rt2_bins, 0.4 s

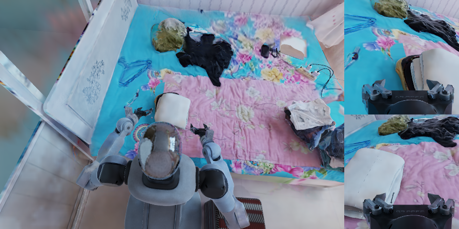R 452 -182 124, 83 23 -50, 18 -97 -16, 90. L 547 187 125, 80 -29 -52, -15 -94 29, 88. Camera -176 -44 1273, 51 3 -86, 9 -100 2

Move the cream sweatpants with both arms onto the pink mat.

0 157 148 127 138 159 134 96 142 107 135 102 165 118 105
